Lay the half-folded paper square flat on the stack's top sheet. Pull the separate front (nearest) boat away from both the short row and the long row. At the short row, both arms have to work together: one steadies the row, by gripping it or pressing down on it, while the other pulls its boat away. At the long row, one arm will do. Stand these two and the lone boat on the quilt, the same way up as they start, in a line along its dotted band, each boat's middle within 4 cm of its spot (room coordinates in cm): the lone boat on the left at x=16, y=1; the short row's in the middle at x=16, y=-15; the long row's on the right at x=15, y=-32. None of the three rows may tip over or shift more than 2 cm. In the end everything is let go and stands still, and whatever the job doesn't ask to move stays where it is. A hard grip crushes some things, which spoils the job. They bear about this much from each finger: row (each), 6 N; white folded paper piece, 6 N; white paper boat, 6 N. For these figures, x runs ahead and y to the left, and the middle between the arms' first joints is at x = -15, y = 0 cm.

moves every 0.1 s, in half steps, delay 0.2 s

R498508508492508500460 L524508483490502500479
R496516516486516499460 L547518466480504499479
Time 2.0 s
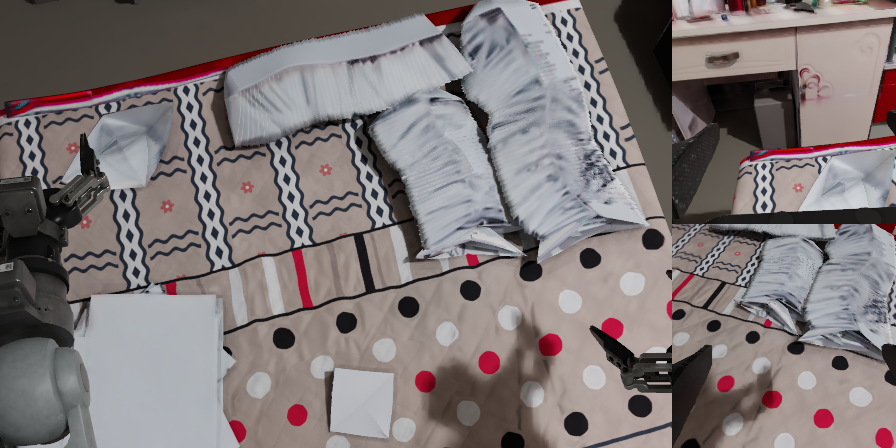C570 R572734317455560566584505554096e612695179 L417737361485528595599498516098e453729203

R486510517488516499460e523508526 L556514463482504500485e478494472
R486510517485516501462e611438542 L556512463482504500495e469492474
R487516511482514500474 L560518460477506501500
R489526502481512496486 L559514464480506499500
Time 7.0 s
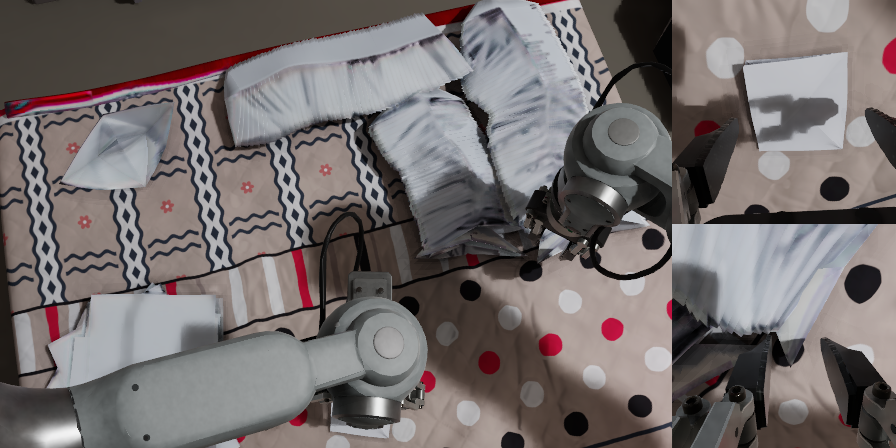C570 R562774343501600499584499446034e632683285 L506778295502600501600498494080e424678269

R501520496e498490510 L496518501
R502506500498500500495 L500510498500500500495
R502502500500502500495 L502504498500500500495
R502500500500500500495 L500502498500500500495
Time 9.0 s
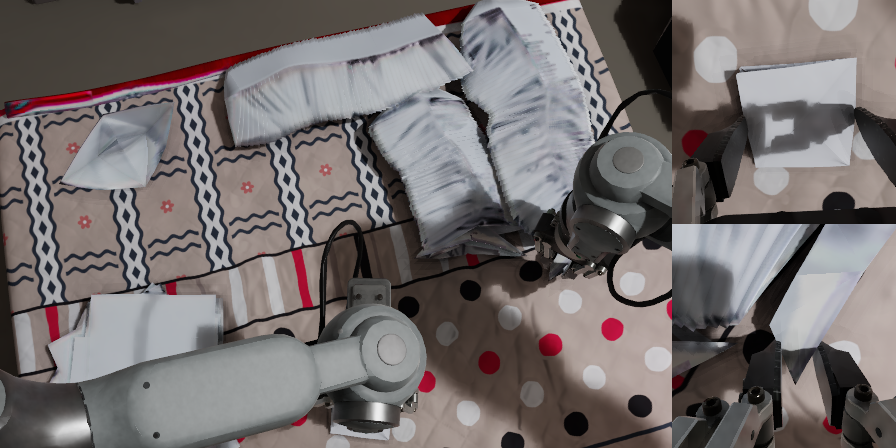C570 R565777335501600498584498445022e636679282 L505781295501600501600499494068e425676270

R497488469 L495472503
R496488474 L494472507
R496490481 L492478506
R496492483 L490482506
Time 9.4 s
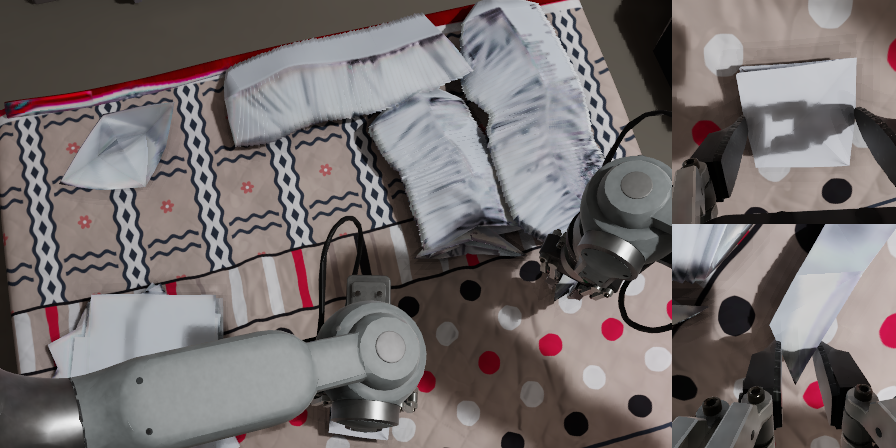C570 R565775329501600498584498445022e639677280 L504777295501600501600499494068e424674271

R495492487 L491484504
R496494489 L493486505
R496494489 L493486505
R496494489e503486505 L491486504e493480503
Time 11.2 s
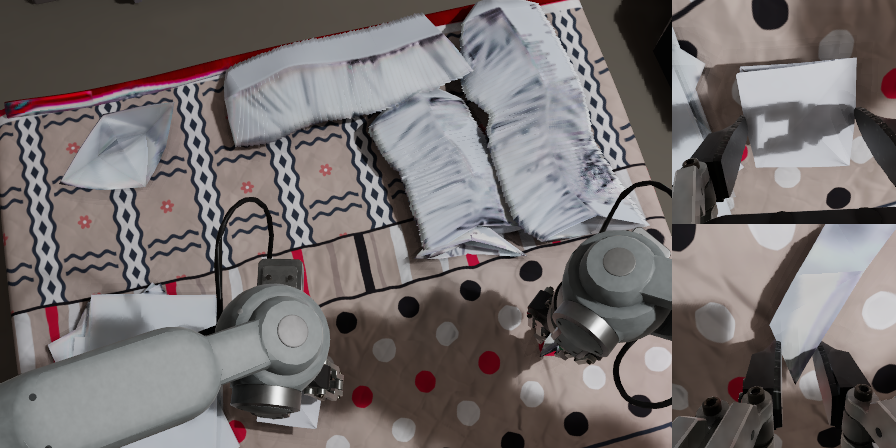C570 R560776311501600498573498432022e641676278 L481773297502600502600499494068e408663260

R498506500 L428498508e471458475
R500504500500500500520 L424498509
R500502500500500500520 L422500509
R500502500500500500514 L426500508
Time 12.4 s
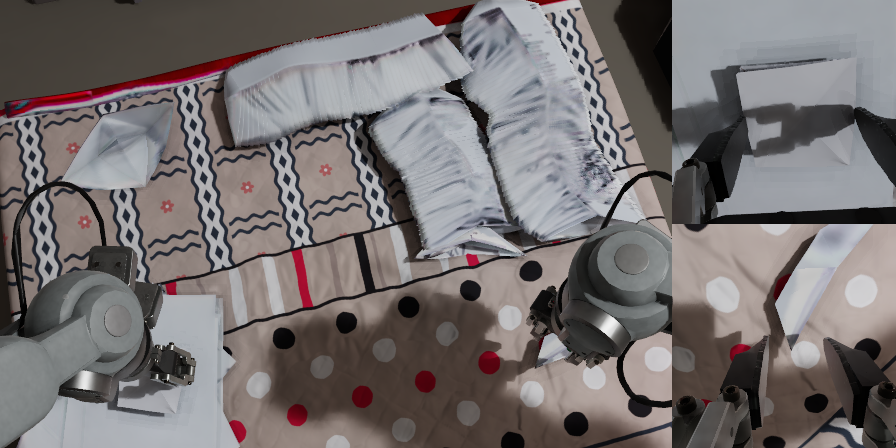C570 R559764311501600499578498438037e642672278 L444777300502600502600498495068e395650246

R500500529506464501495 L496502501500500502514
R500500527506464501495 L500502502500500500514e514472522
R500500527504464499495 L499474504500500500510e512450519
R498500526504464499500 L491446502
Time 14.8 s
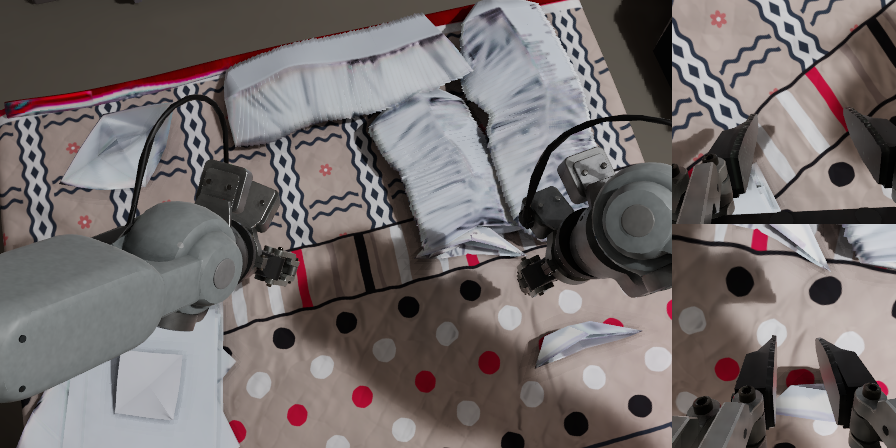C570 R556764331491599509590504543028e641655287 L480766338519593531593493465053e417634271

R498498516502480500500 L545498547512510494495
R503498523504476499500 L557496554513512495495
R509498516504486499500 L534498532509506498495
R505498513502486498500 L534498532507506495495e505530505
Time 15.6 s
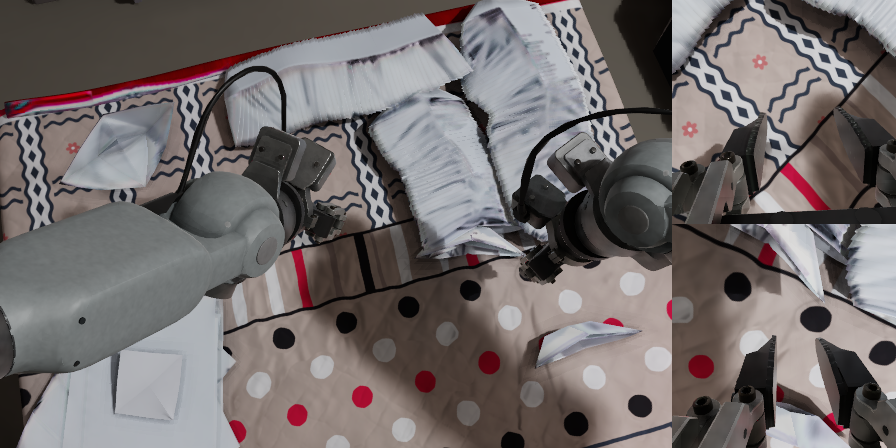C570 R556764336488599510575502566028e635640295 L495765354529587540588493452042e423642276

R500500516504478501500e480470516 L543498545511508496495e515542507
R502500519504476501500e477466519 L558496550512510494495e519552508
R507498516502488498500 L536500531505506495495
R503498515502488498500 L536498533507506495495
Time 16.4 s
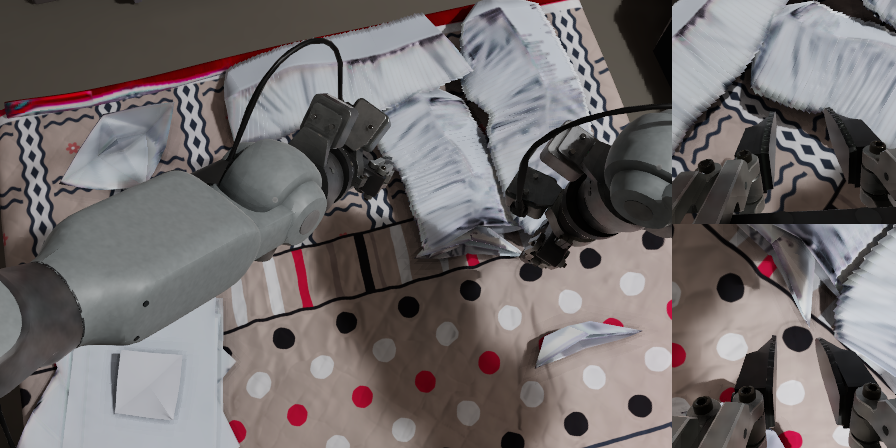C570 R555764340485599509555501583028e629632300 L512764371538579548580497441030e432653281

R506510512502490498500 L526510522505504497495
R500512508500490500500e464478523 L522510519504504499495
R500510510502492500500e460472524 L515510516502502498495e509536496
R506508510503494497500 L511510513502502498495e502538492
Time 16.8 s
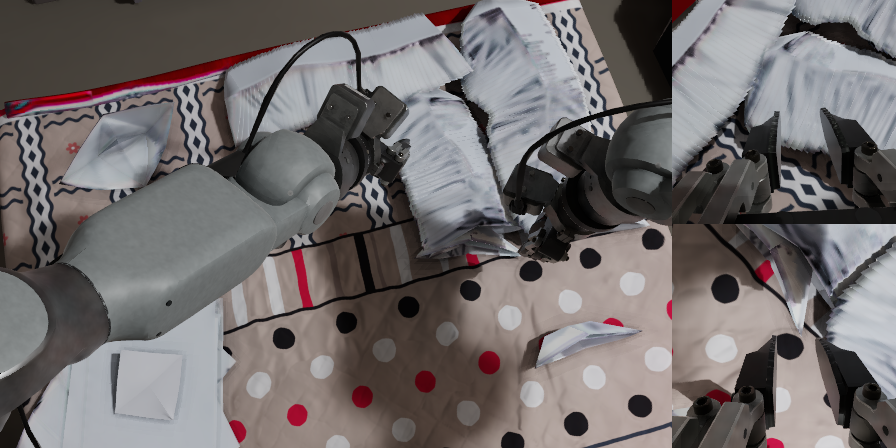C570 R555765342484598508548501588028e624627304 L516766375541577550579497439024e434659281

R503506505 L512506509501500496495
R499504506500496500500 L508504510502502498495
R499504506500494500500e473482512 L512502509502502498495
R501506506e468480515 L510504509502502498495e505524495
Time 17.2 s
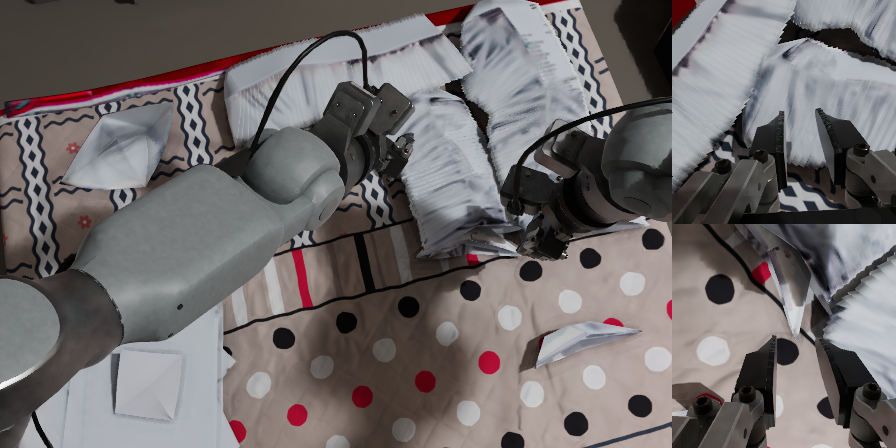C570 R555767343484598509545499589028e619624307 L518767378542575550578498437018e436664281

R505504505502496498500 L510506509502502498495e503528495
R503502505 L507504506500500498495
L502502502500500500495
L504498501500500500495
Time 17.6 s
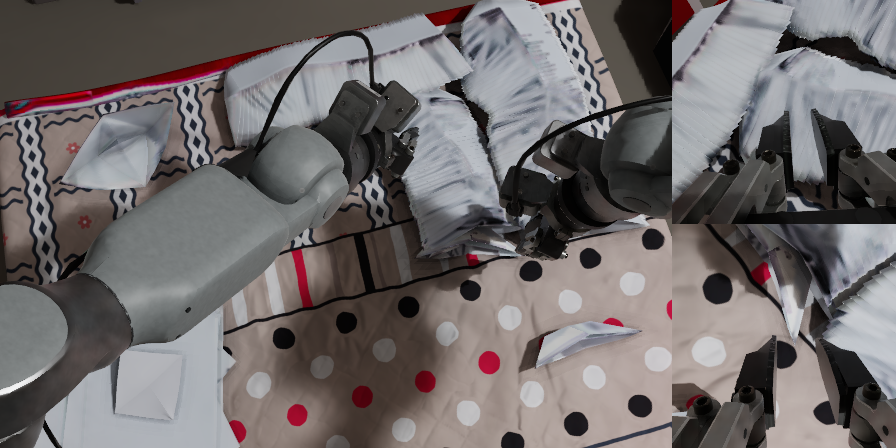C570 R555768344484598509543499590028e615622308 L519768379543575551577498437011e437667281

L504498499500500500495
L504498499500500500495
L502500500500500500495
hold
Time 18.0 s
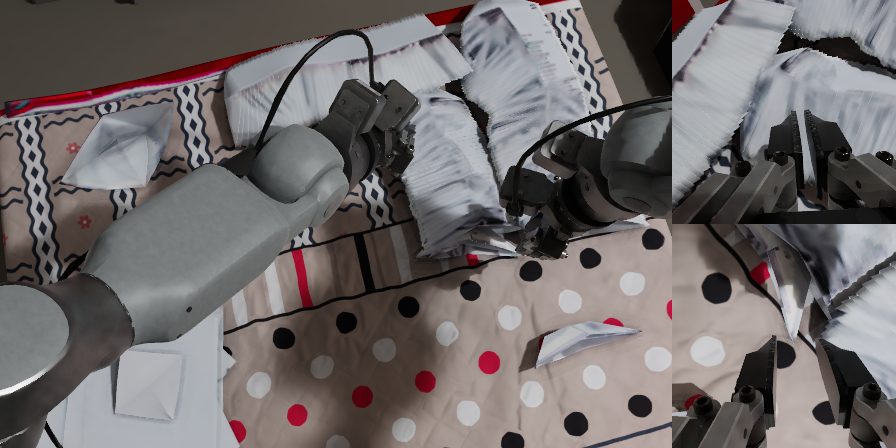C570 R555768344484598509543499590028e615622308 L520768379543575551577498436001e437667281

hold
hold
R493530503 L509522512
R487558505 L518546527500498500509
R492560500 L512544517
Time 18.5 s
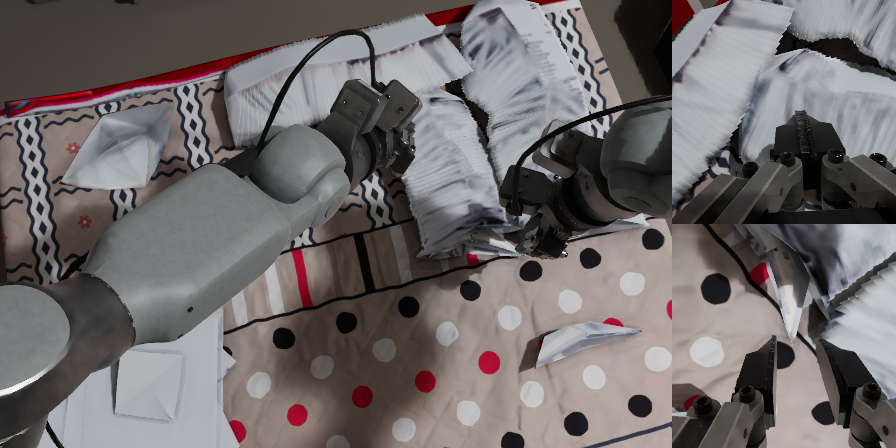C570 R554769345484598510543498590028e614624310 L520769380543574551577498436000e439668281

R496544501 L497532505e510536492
R498528502 L491518502e499530487
R498518500 L498510500
R498508500498502500495 L498506500
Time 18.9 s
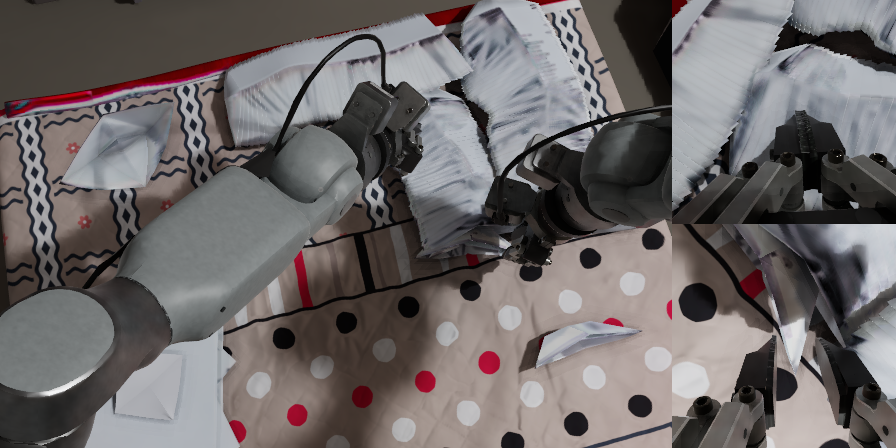C570 R553779345484598509542498591028e610629313 L522776383543574551578499437000e444674281

R498502500500502500495 L498504500
R500502500500500500495
R498502498500500500495
R500502498500500500495
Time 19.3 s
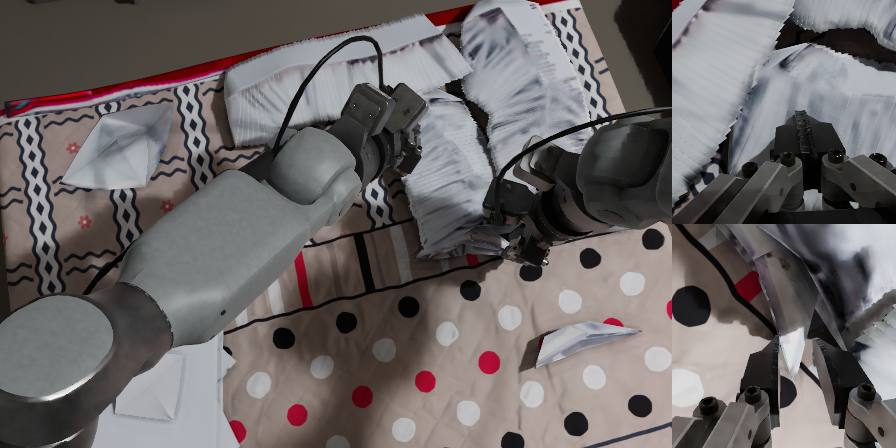C570 R552779345484598509543498590023e609630314 L522776383543574551578498437000e444675280

R500500498500500500495
R498500498498500500495
R498500498498500500495
R500500500500500500495
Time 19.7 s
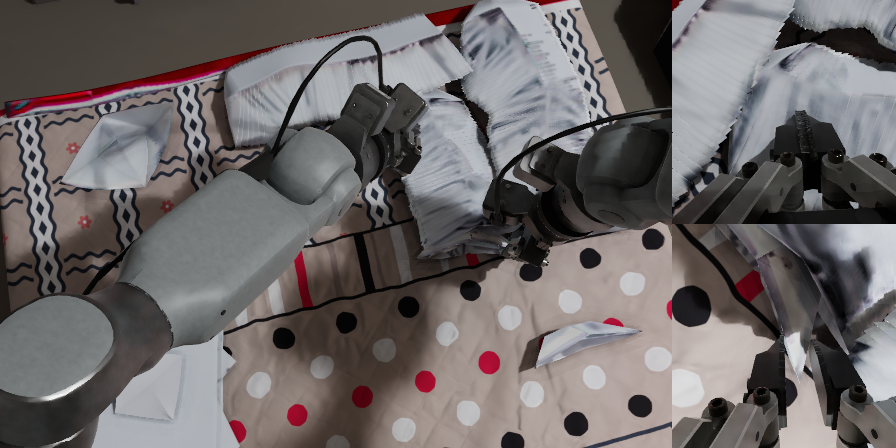C570 R552780345484598509543499590017e609630314 L522776383543574551578498437000e444675280

R502502500500500500495
R502502500500500500495
R504500482500500500509
R508498467
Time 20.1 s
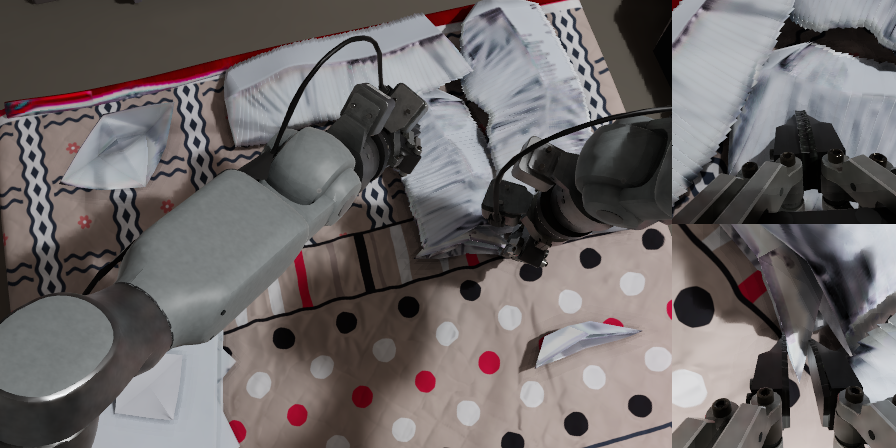C570 R552780345484598509543498590016e610630313 L522776383543574551578498437000e444675280

R506496454
R504494456
R498486454 Le495514493
R496484456 Le496516491
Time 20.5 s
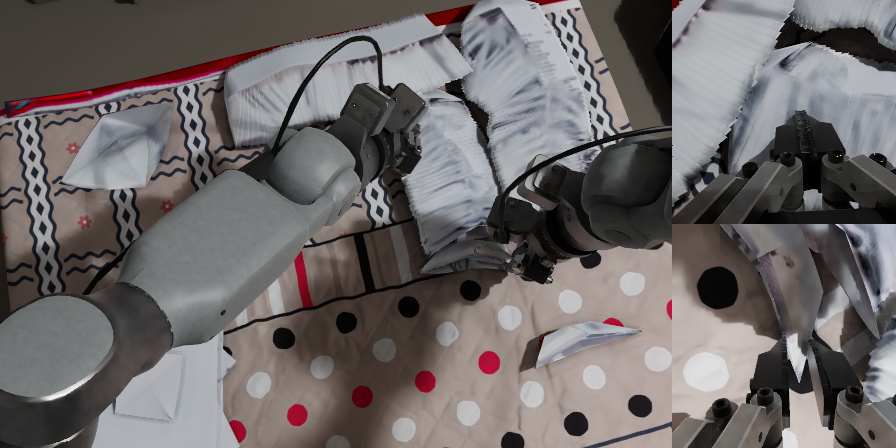C570 R553779337484598509543498590016e612629312 L522776383543575551578499437000e444676280

R494486464
R494488472
R495488476
R496490481
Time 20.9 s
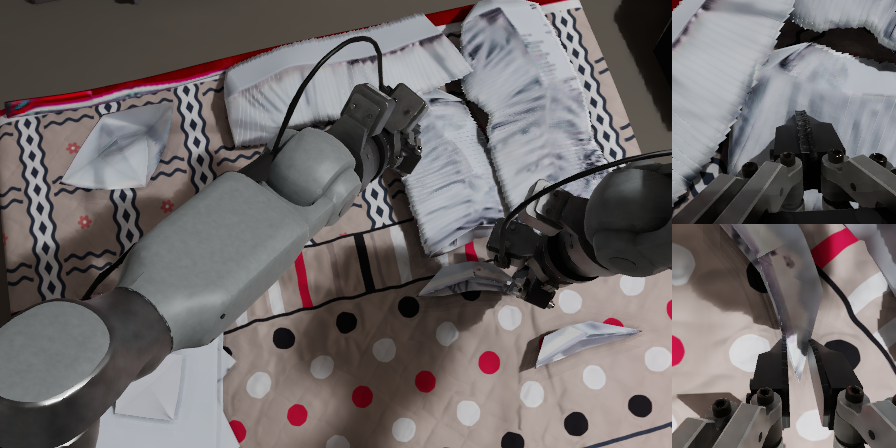C570 R552776331484598509543498590016e615628310 L522776383543574551578498437000e444677280

R498492483
R499492485
R499494487
R499494487 Le497512493
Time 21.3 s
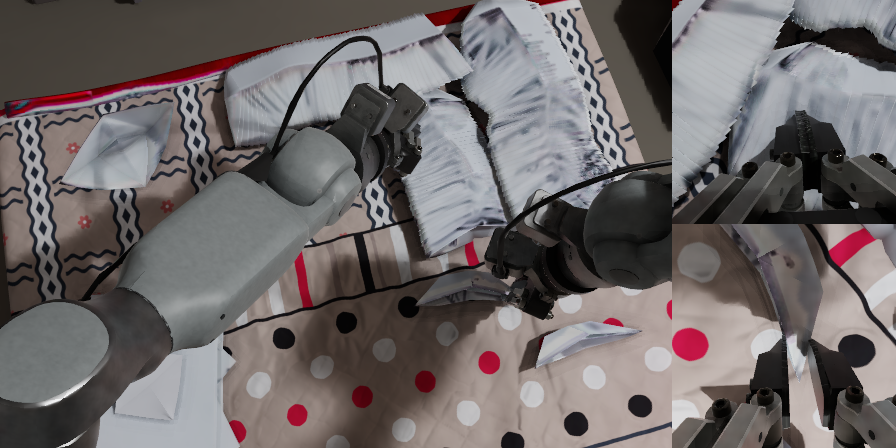C570 R551774328484598509543498590016e616627309 L522776383543574551578498437000e444678279

R499494487e491488502 Le495514493
R498496489e489486504
R501498496
hold
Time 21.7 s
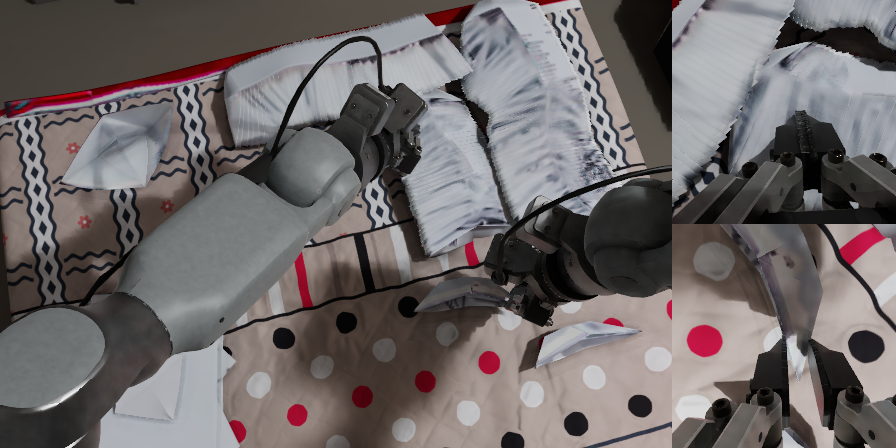C570 R551773326484598509543499590016e616626309 L522776383543574551578498437000e443679279

hold
hold
R493500470500490500500
R485502439500480500500
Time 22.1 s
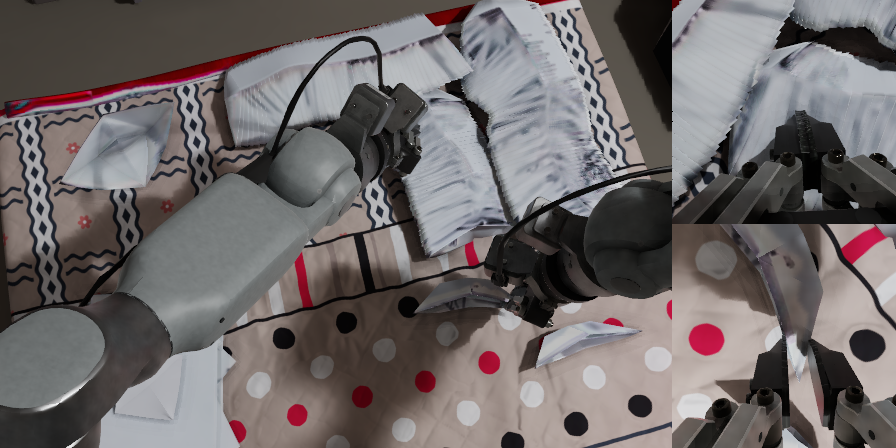C570 R551773326484598509543499590016e615625309 L522776383543574551578498437000e443679279

R485502441498482500500
R487504442498482500500 L500492500
R486508435500478500500 L500484500
R489508442498484502500 L500484500
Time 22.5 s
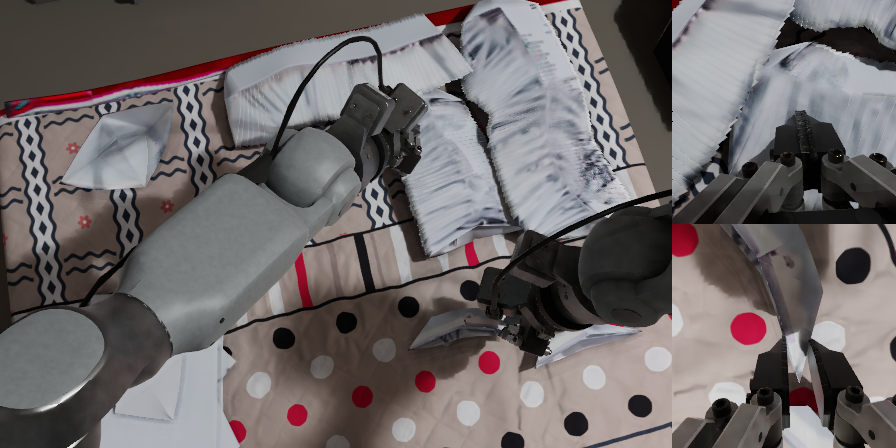C570 R548773317483598508531498595016e613625310 L522776382543575551578498437000e443679278

R495516466498492500500 L485464494500498500540
R497524485 L466444486500496502540
R495528487500496500500 L460430485501496504540
R497518495e501520504 L486454491502500502540
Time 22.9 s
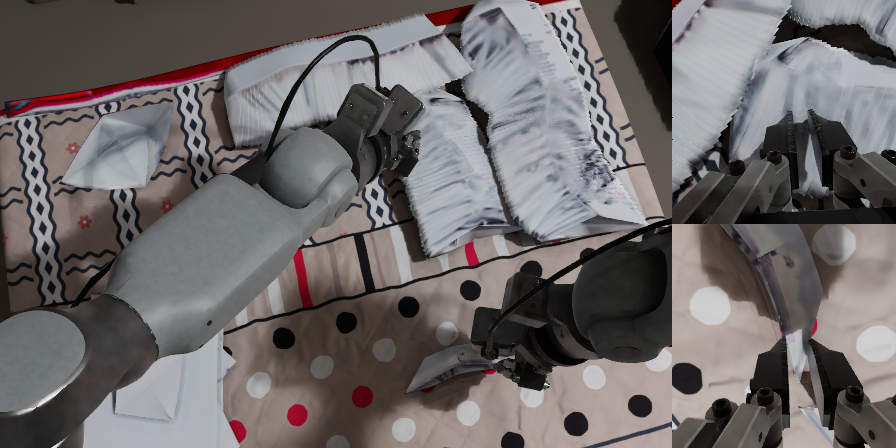C570 R547777308483598505523499597016e611627312 L518771380541576550579498439028e438676278

R500508500e506512499 L476476497499498504540
R500504502 L445490498495494511540
R500506502 L423488503495492513532
R500504502 L452488505498494508519
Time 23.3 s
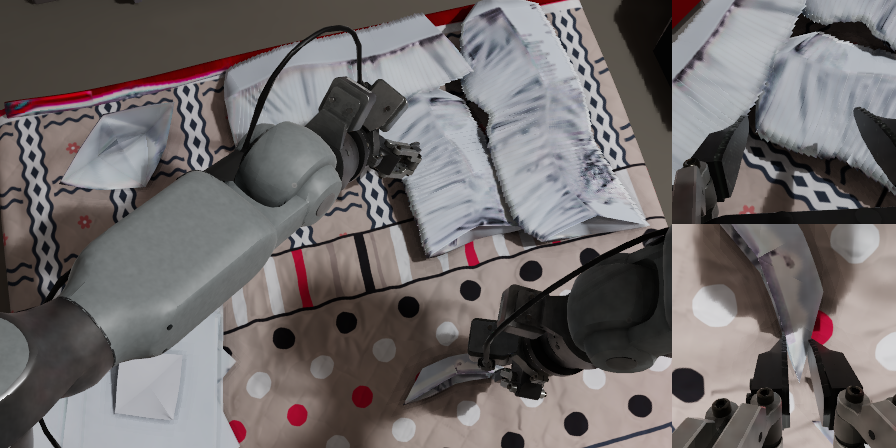C570 R546779307483598505522499598016e610629313 L510766377536579550580501441081e431672276

R497502503500500500520 L452492501498494510508
R497500503500500500520 L441494497495494513500e486456507
R500500502500500500514 L426490501495492513500e486446507
L445490506497496512500
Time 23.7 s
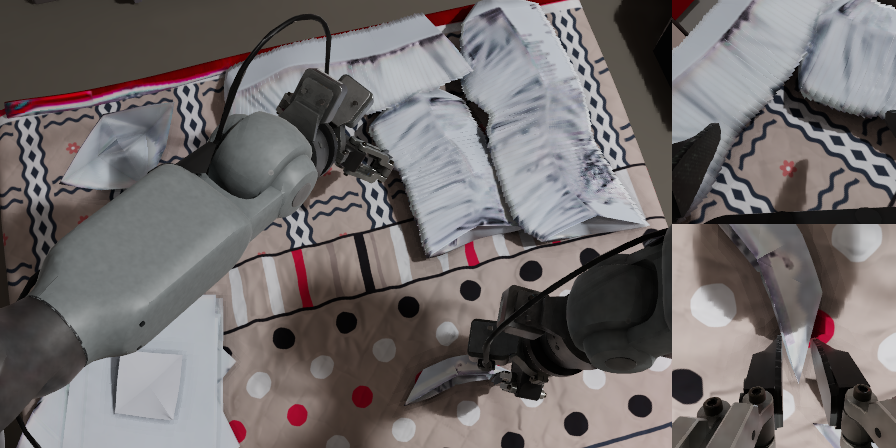C570 R546780308483598505522499598032e610630313 L498765376528583548583504444099e427668275

R502488500 L446494502497494512500
R504476501 L436496500495492513500
R504468499500500502500 L424494501495492513500e493454505
R505478497 L448492504498494510500e500450510
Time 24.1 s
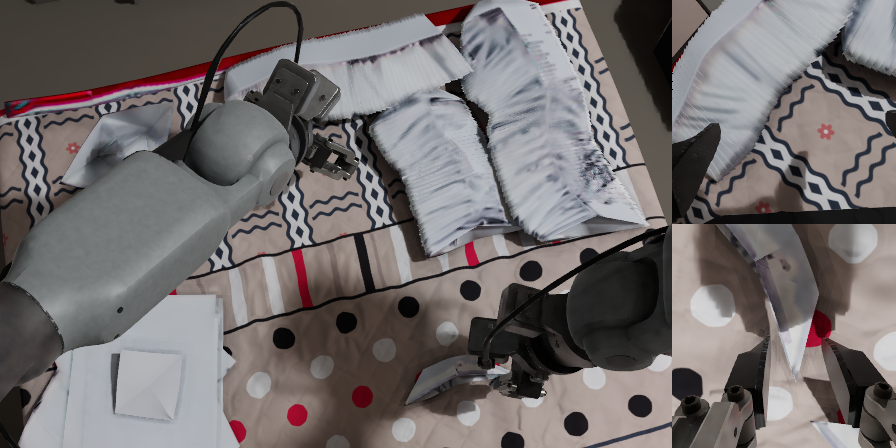C570 R547777308483598505522499598035e611628312 L486765375518587545585510448099e425661276

R509472498503500507500 L441492505499494514500
R513460499503500513500 L436494502495494513500
R513454497502500517500 L428492502495492513500
R509468498502500511500e553490455 L445492506498494510500e506458510
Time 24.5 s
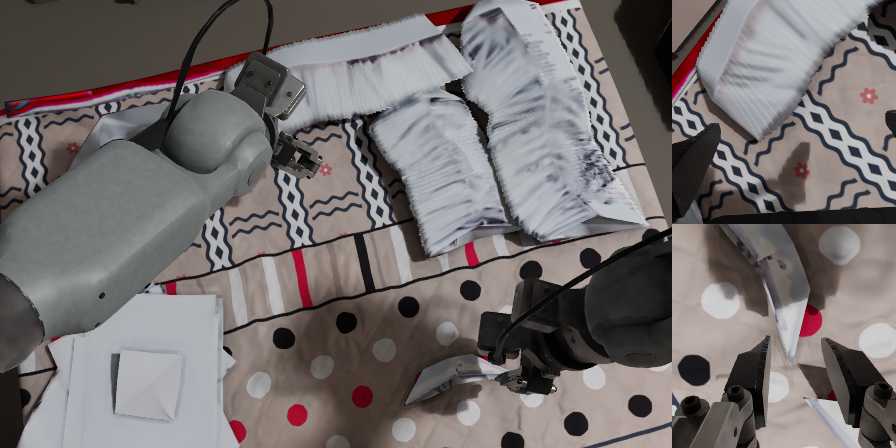C570 R548771308477597506522499598035e618624307 L474764374509590542586515451099e425654277

R520470501501502504540e550488454 L448494502496494509500e511452513
R530462505501500504540 L432492501494494515500
R537456508501500504540 L420492502496492518500
R525470508500502502535 L446492504498494510500
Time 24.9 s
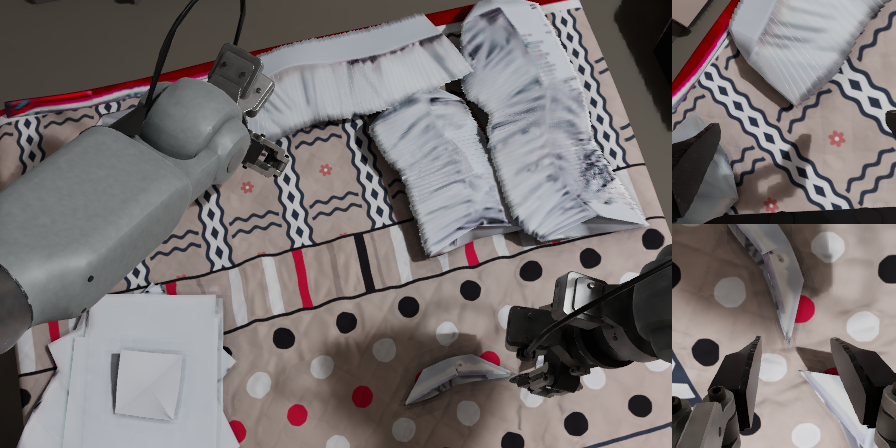C570 R553763308472596507521499598071e630620296 L460764373498592538587520455099e425648278

R524472510500502500524e538494451 L448494502498494510500e514464509
R535466508500500500512e542488440 L434494501495492513500e522458513
R534464512 L425490503494494517500
R526472510 L443490505497494512500
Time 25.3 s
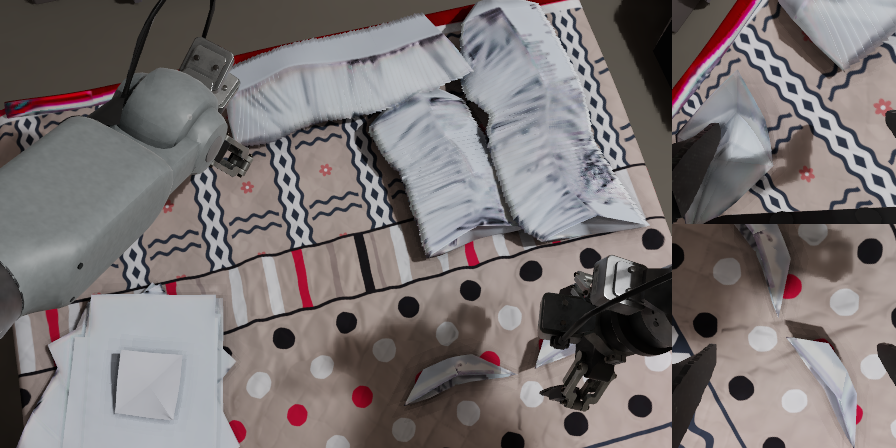C570 R559757309471596506521500598100e636616288 L450763372490593535587525458099e427644279

R514488503 L457498507498496508500
R502498498 L464504506499496506500
R498500498 L466504507499496506500
L474504506499498506500e524486512
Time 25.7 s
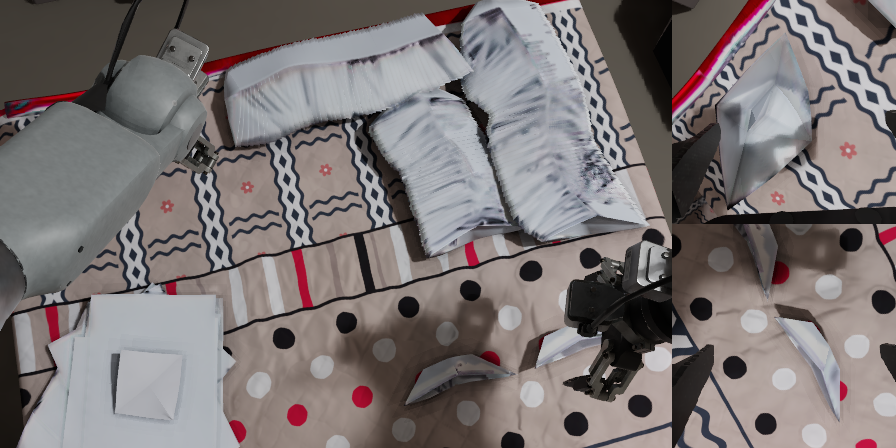C570 R562754311471595507522500598100e638613282 L440764373483593532587529461099e430641280

Re508508494 L480504506e524486512
Re508508492 L480498508501498504500
L480496506
L488498506501500504500
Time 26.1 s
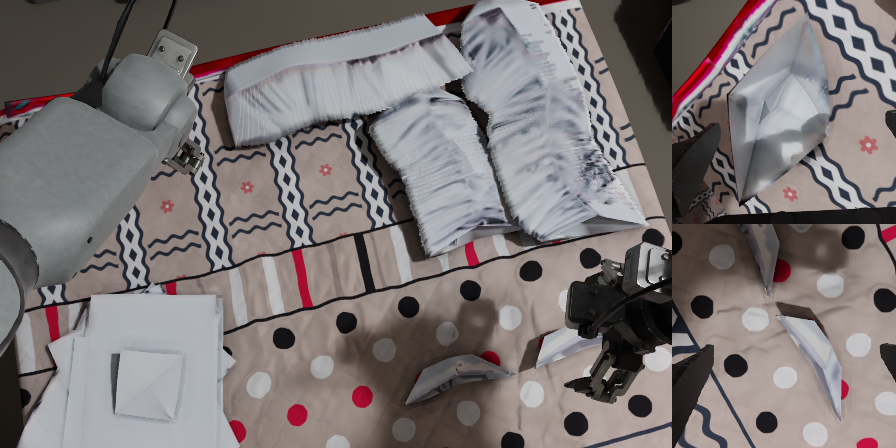C570 R562754310471596507522500598100e639614282 L436765373481593530587531462099e433640282

L489500504e517494508
L487502503499498504500e519494508
L486496507
L494494509
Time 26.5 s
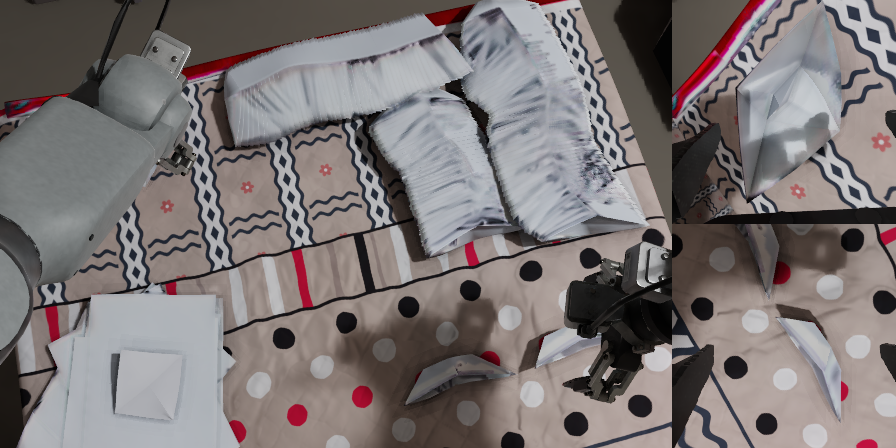C570 R562754311471595507522500598100e639614282 L434766372479593530587532462099e434640282

L499496504
hold
hold
L496526509
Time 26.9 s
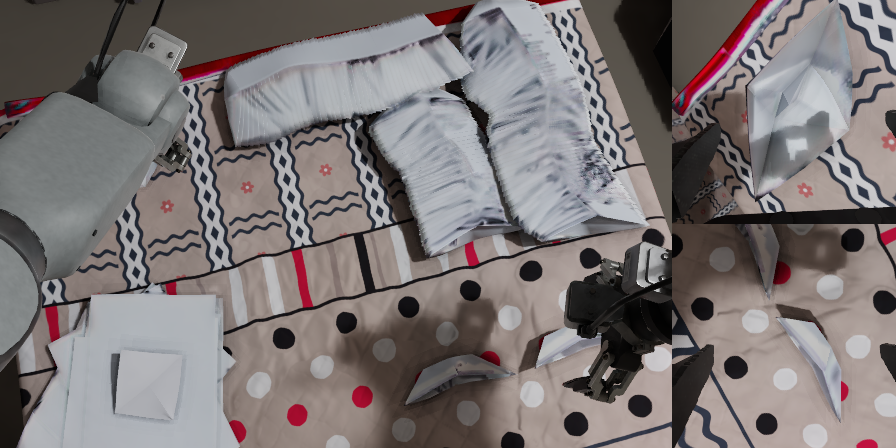C570 R562754311471595507522500598100e639614282 L432766374478593530587533463099e436642283

L490554518
L489548512500498500500
L488532509
L489526514
L492524508
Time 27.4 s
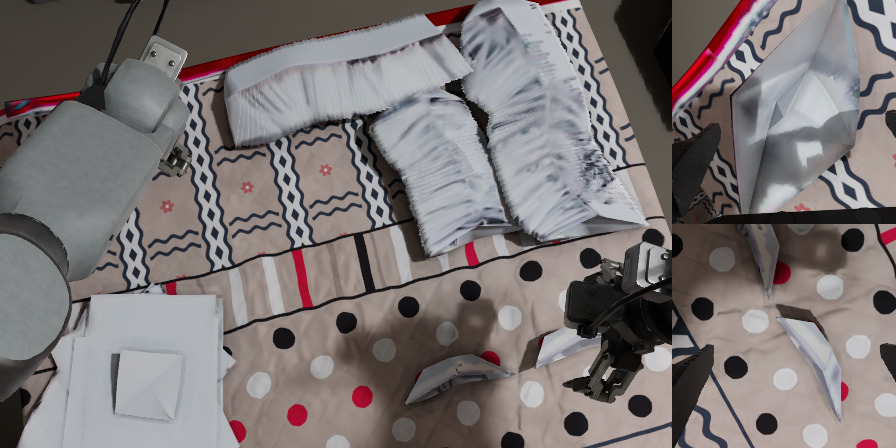C570 R562754311471595507522500598100e639614282 L431774376478593530587532463099e438648284

L495518505
L497506505500500500495
L499502504500500500495
L499498504500500502495
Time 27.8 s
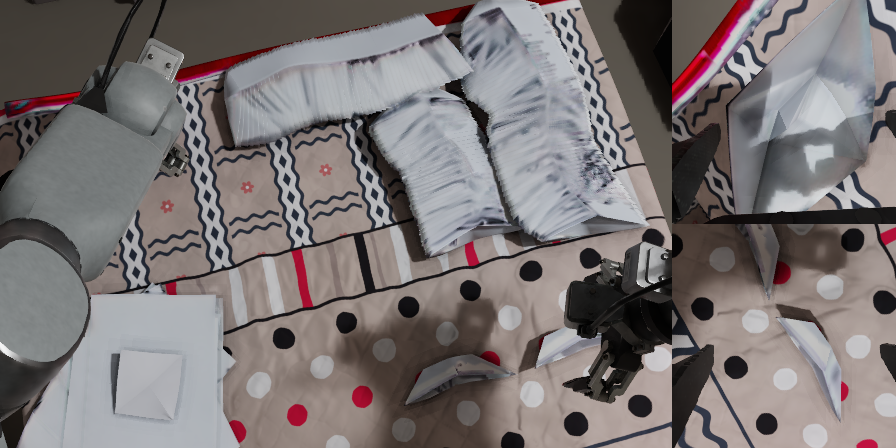C570 R562754311471595507522500598100e639614282 L430777377478593529587532463097e440652285

L500500502500500502495
L500500500502500500495
L498500500502500500495
L500500500500500500495
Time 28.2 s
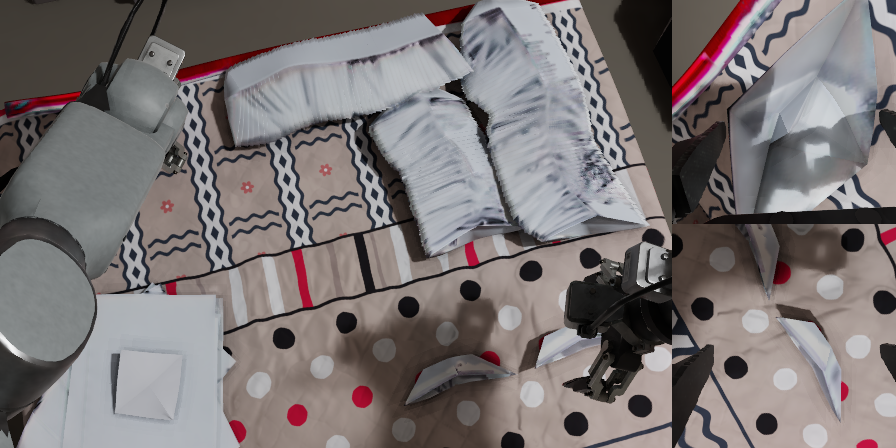C570 R562754311471595507522500598100e639614282 L430778377477593530587533463092e441652285

L501496504500500500495
L502498502500500500495
L500500500500500500495
L500500500500500500495
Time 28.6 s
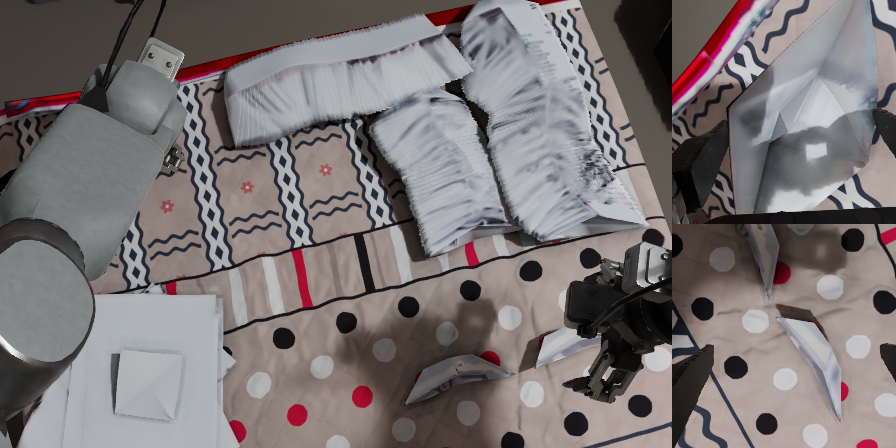C570 R562754311471595507522500598100e639614282 L430778377477593529587533463086e440652285

L500500500500500500495
L500500500500500500495
L500500500500500500495
L500488500500500500509
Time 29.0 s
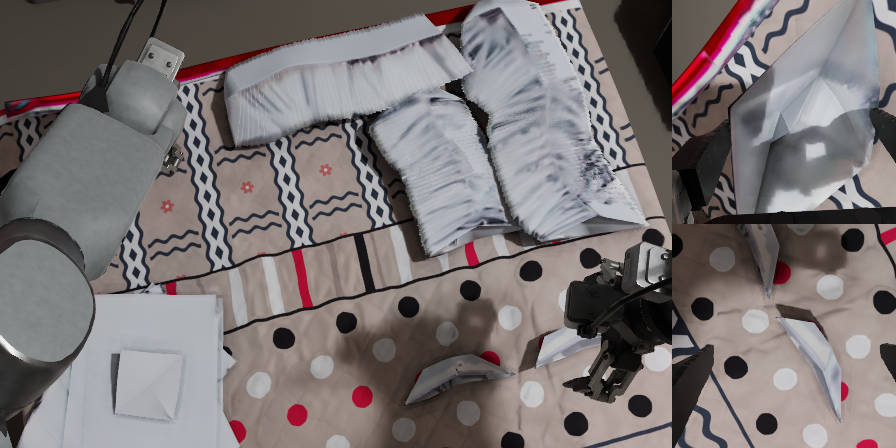C570 R562754311471595507522500598100e639614282 L430778377477593529587533463084e440652285

L500476498
L507460489
L513452478
L514470483
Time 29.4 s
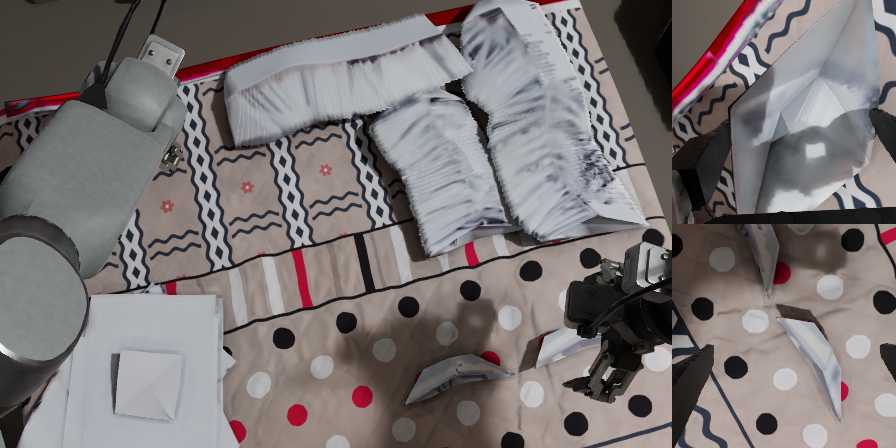C570 R562754311471595507522500598100e639614282 L430773376477593529587533464084e439649285

L508490494
hold
hold
hold
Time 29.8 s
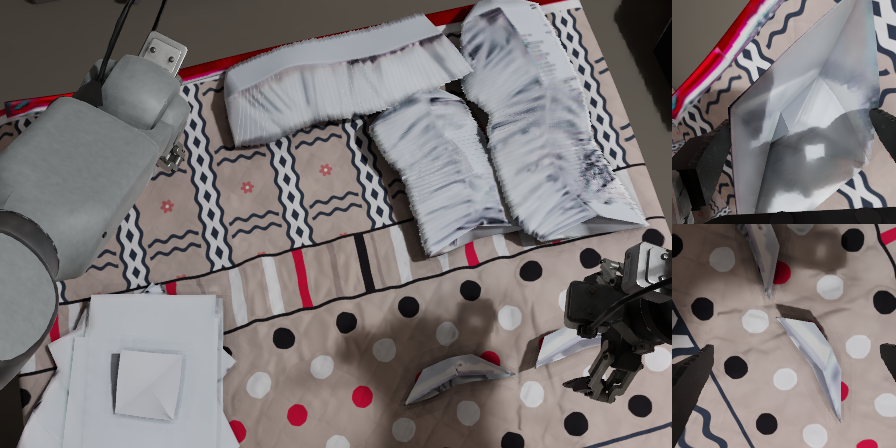C570 R562754311471595507522500598100e639614282 L432770374477593530587533463084e435642283

L518500475500504500500
L536500451500508500500
L551502438498510498500
L541500456498506498500
L538500458500506498500
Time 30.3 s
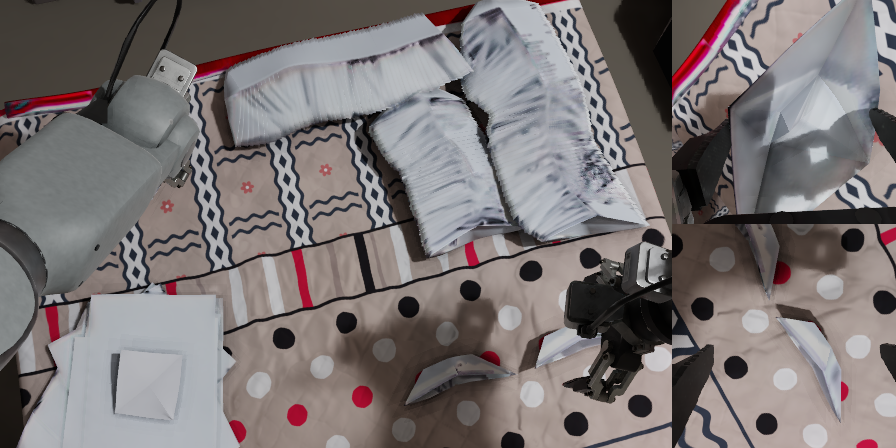C570 R562754311471595507522500598100e639614282 L436770367478593531585533460084e433639282

L542498450500508500500
L549500437498510500500
L538500458500508498500
L535500457498508498500
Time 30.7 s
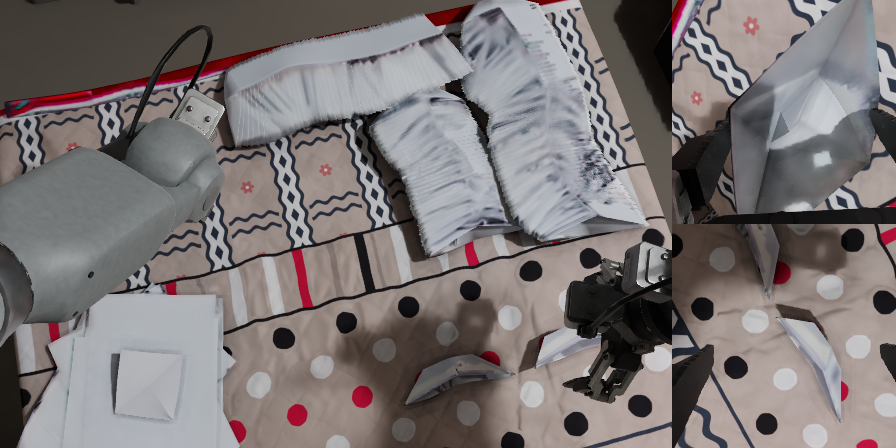C570 R562754311471595507522500598100e639614282 L444769357480593532583533456084e430635280

L538498449500508500500
L548500441500510500500
L539502456498508498500
L535500457498506498500
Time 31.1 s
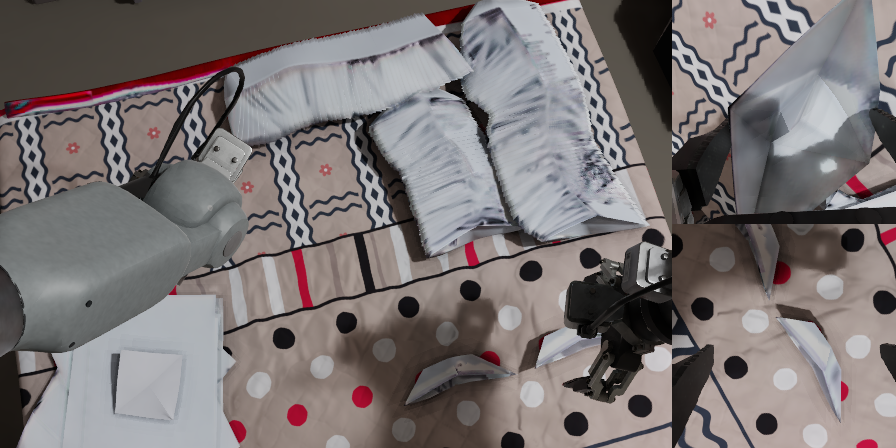C570 R562754311471595507522500598100e639614282 L452770346482593533580533450084e428632279

L538496451500506500500
L549500439500510500500
L537500457500508500500
L535500457498508500500
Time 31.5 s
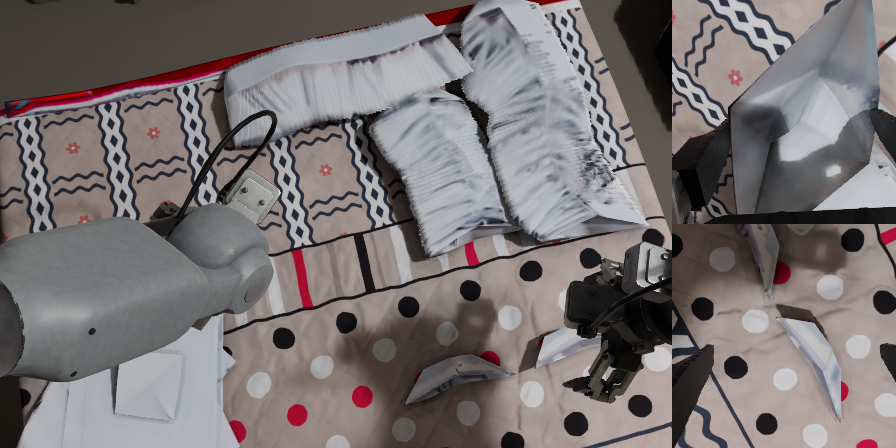C570 R562754311471595507522500598100e639614282 L459769338483593534578533447084e427631278

L540498452500508500500
L551500440500510498500
L539500456498508498500e492510498
L537500455498506500500e492514498
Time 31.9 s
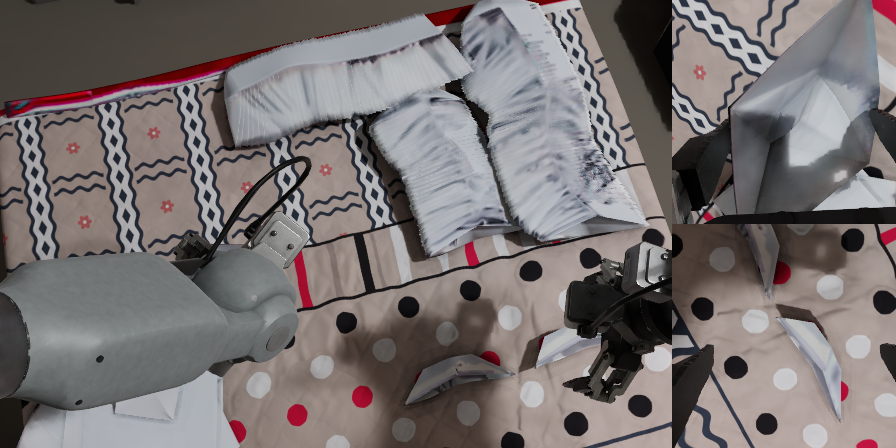C570 R562754311471595507522500598100e639614282 L467769327486593534575533442084e427631278

L540500450500506500500
L552504434498510498500
L537504453498508498500
L537504453498508500500e496522501
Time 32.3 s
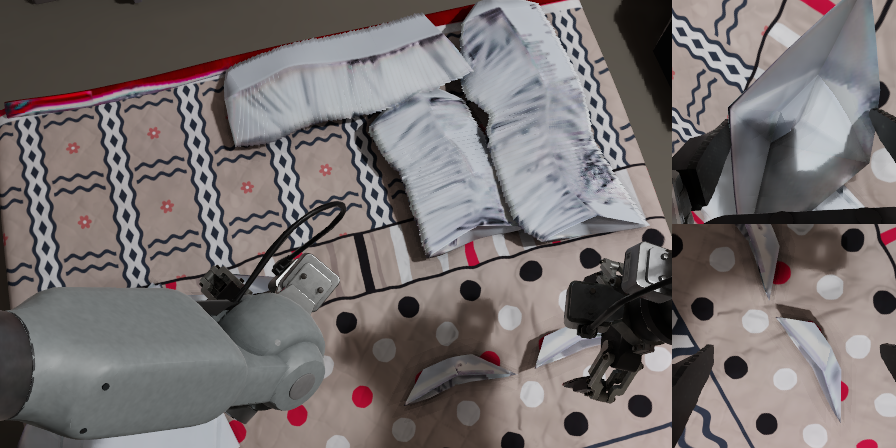C570 R562754311471595507522500598100e639614282 L473769319487593536572534440084e427633278

L543500448500508500500e496530501
L554504434498510498500
L537504453498508498500
L537506453498508498500
